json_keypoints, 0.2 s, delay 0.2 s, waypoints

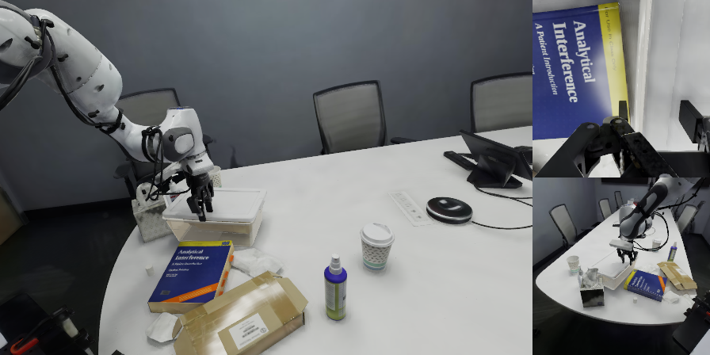R 650 106 135, -5 -3 -100, 94 34 -6, 52. Camera 130 -528 648, 72 52 -46, 53 -84 -11
{"arm": {"points": [655.9, 109.6, 254.5, 616.3, 94.0, 136.7, 683.6, 118.5, 132.7]}}

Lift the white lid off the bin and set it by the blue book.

{"arm": {"points": [653.3, 110.7, 246.8, 616.0, 98.8, 127.9, 683.3, 123.1, 125.9]}}
